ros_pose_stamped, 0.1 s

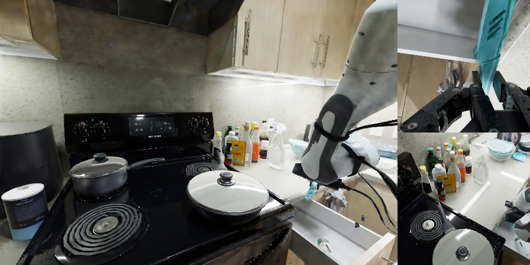R 515 -247 23, 23 -46 -86, 95 31 9, 21. Camera 165 467 365, 89 -42 -20, -42 -91 2
pose: {position: {x: 0.5150, y: -0.2470, z: 0.0227}, orientation: {x: 0.575, y: 0.774, z: -0.117, w: 0.239}}
gripper: {position: 0.0208}

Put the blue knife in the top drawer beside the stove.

pose: {position: {x: 0.4937, y: -0.2521, z: 0.0141}, orientation: {x: 0.587, y: 0.763, z: -0.111, w: 0.249}}
gripper: {position: 0.0000}
